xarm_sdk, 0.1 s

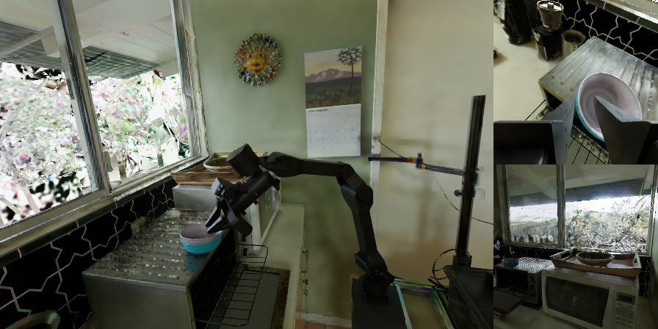R 419 281 340, 67 45 -59, 64 -75 17, 24. Camera 103 763 624, 38 -90 -22, -93 -37 -7
arm.set_servo_cartesian([418.9, 281.5, 339.8, 164.3, -52.1, 53.2])
arm.set_gripper_position(239)

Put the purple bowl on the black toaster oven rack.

arm.set_servo_cartesian([423.2, 284.4, 335.9, 164.2, -52.3, 53.4])
arm.set_gripper_position(247)
